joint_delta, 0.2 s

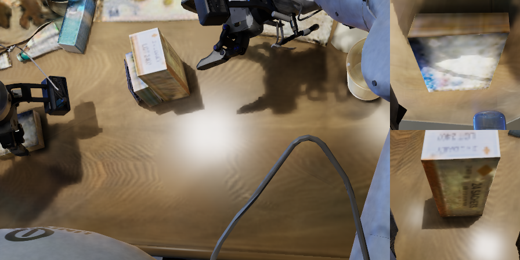R joints 4 -73 -58 -52 -42 -45 -64, 432 -33 171, -24 91 -34, 97 26 0, 100. L joints 29 -34 0 -100 39 -23 -73, 313 338 46, -6 22 -97, -96 -27 -1, 97. Camera 146 -200 851, 19 22 -96, 4 -98 -21

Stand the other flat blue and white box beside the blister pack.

R500500500500500500500501 L516485510534525494536495
